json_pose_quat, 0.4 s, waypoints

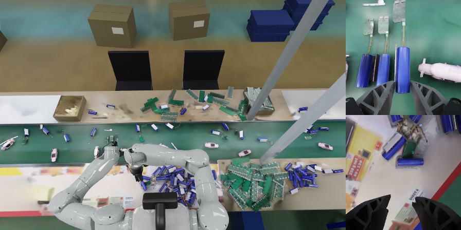R 274 165 134, -18 11 -98, -88 -47 11, 36. L 471 330 49, 45 16 -88, 3 -99 -16, 21. Camera -89 -37 1340, 55 -2 -83, -2 -100 1
{"right": {"position": [0.274, 0.165, 0.134], "rotation": [0.001, 0.850, -0.516, -0.107], "gripper": 0.036}, "left": {"position": [0.471, 0.330, 0.049], "rotation": [0.084, -0.969, 0.003, -0.232], "gripper": 0.021}}

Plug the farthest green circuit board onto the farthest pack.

{"right": {"position": [0.274, 0.166, 0.134], "rotation": [0.002, 0.850, -0.516, -0.106]}, "left": {"position": [0.472, 0.331, 0.022], "gripper": 0.000}}
